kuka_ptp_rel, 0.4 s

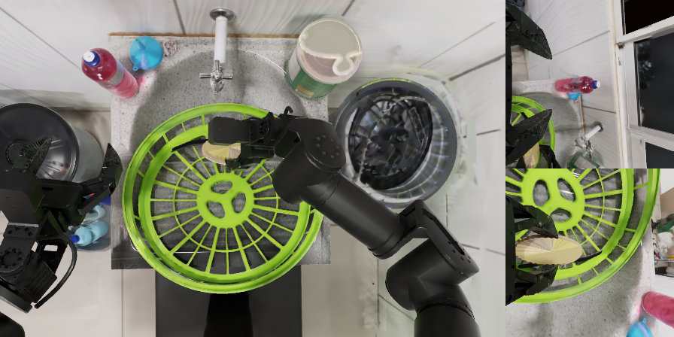R joints -31 -24 57 -97 15 49 63, 373 -6 -23, -6 43 -90, 100 -1 -8, 52. L joints 22 19 20 -159 50 78 23, 382 245 201, 81 -7 -58, -11 -99 -3, 95. Camera 308 -10 853, 2 -6 -100, -1 -100 6

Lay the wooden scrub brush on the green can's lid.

R: PTP_REL {A1 -0.96, A2 -8.38, A3 -2.84, A4 -12.32, A5 -0.51, A6 2.76, A7 5.76}
R: GRIP(11.3)
